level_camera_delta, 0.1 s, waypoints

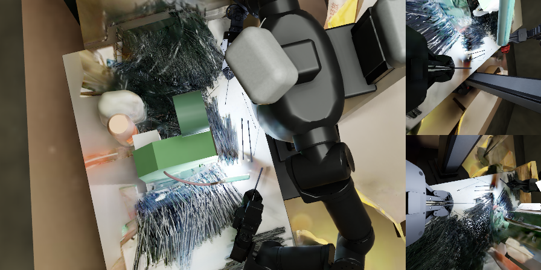R 93 1691 499, -9 76 -64, -99 0 14, 1. L 174 1687 92, 25 67 70, 94 0 -34, 4. Camera 1739, 0 99 17, 100 0 0

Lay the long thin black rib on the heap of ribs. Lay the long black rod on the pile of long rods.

R470490520501484500499 L470500490500490500496
